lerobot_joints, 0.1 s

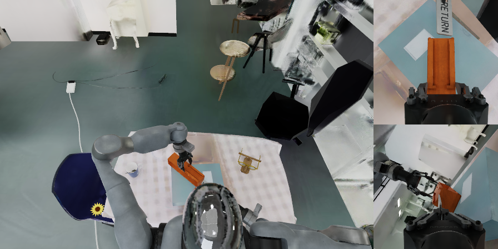R joints -52 9 -55 120 110 26 -40, 288 -108 170, 62 78 -3, 30 -27 -92, 4. L joints -40 -57 87 -94 -34 13 68, 426 54 185, -16 -20 -97, -78 63 -1, 60. Camera -114 61 1258, 63 0 -78, 2 -100 1
{"right_j1.pos": -51.6, "right_j2.pos": 9.0, "right_j3.pos": -55.1, "right_j4.pos": 120.4, "right_j5.pos": 110.5, "right_j6.pos": 25.6, "right_j7.pos": -39.7, "right_grip.pos": 4, "left_j1.pos": -40.3, "left_j2.pos": -56.7, "left_j3.pos": 87.5, "left_j4.pos": -93.6, "left_j5.pos": -34.0, "left_j6.pos": 12.5, "left_j7.pos": 68.5, "left_grip.pos": 59}

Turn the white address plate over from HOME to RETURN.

{"right_j1.pos": -56.4, "right_j2.pos": 9.2, "right_j3.pos": -50.3, "right_j4.pos": 120.4, "right_j5.pos": 129.1, "right_j6.pos": 9.6, "right_j7.pos": -47.0, "right_grip.pos": 0, "left_j1.pos": -40.3, "left_j2.pos": -56.7, "left_j3.pos": 87.5, "left_j4.pos": -93.6, "left_j5.pos": -34.0, "left_j6.pos": 12.5, "left_j7.pos": 68.5, "left_grip.pos": 19}
